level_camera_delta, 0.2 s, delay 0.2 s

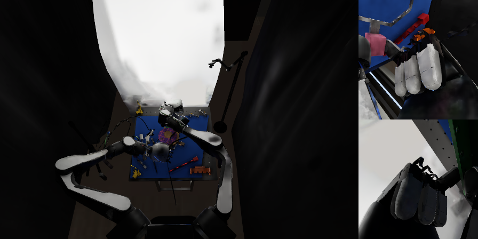R -34 1107 711, -38 91 15, -35 1 -94, 4, tips 47 88 63, 48 58 68, 27 75 4, 40 74 -11, 54 71 -26. L -97 1120 474, -2 100 -8, 96 -1 -30, 21, tips 31 -98 70, 28 -53 73, 13 -73 13, 26 -76 -3, 41 -77 -15. Camera 1206, 0 85 53, 100 0 0

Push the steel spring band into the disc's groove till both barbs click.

R498500499499499501496t500500500 L504500513500500500479t500500500i500500500m500500500
